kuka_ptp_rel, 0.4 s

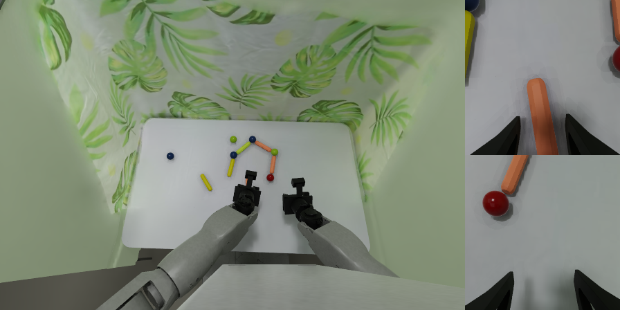R joints 16 -28 34 91 -39 -20 -27, 370 -164 65, 60 6 -79, 10 -100 0, 54. L joints -1 17 -49 -75 39 18 -31, 410 8 27, 59 -12 -80, -20 -98 0, 41. Torso joints -50. Base. Head 0 66. Camera 159 63 984, 39 1 -92, 0 -100 -1

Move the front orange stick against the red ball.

R: GRIP(55.3)
L: PTP_REL {A1 0.70, A2 -0.71, A3 -0.19, A4 2.19, A5 -0.21, A6 -0.99, A7 0.78}
L: GRIP(39.0)
